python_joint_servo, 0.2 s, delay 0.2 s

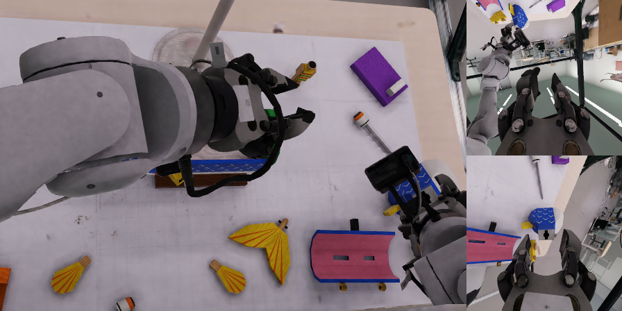R joints -95 -38 49 -119 -98 29 74, 279 -328 123, 50 -39 -78, 38 -70 60, 62. L joints 37 -37 -19 -121 -136 13 22, 344 -17 353, 25 -84 -48, 97 19 17, 21. Camera 147 199 852, 26 -28 -92, -8 -96 27
right.servo_j([-1.655, -0.658, 0.857, -2.071, -1.704, 0.507, 1.291])
right.gripper.move(0.062)
left.servo_j([0.642, -0.652, -0.326, -2.117, -2.370, 0.233, 0.383])
left.gripper.move(0.021)

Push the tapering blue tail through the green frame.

right.servo_j([-1.671, -0.687, 0.895, -2.026, -1.699, 0.479, 1.245])
left.gripper.move(0.022)
